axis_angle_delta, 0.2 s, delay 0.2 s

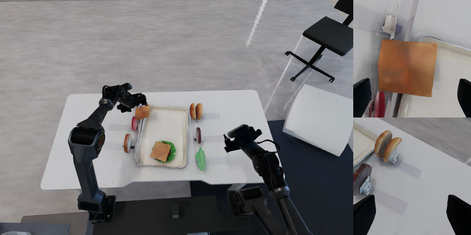R 238 -268 232, 80 15 -58, 36 -89 27, 74. L 470 169 113, 30 -28 -91, 14 -93 33, 89. Camera -128 -2 959, 53 -3 -85, -4 -100 1

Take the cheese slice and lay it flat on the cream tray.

right position: 0.0 0.0 0.0; gripper: 7.2
left position: -0.1 0.4 -3.2; rotation: -0.40 0.21 -0.89 6.9; gripper: 9.9
